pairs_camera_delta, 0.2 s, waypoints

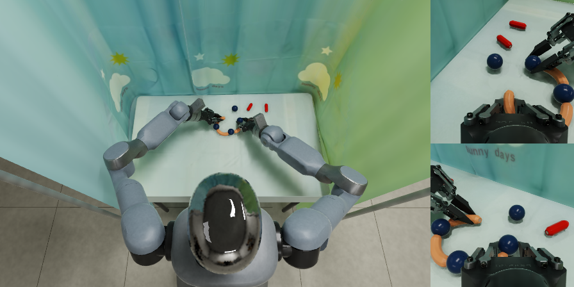R 132 -123 1358, -40 -31 86, 84 -49 21, 34. L 33 -135 1369, 67 3 74, 38 85 -38, 19. Camera 1215, -2 -40 -92

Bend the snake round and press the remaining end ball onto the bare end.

R: position x=-7 y=-7 z=+4 rotation rx=-0.2 ry=-2.9 rz=-7.5 grip=-34 | L: position x=+0 y=-1 z=+0 rotation rx=+0.3 ry=+0.0 rz=-0.5 grip=-19
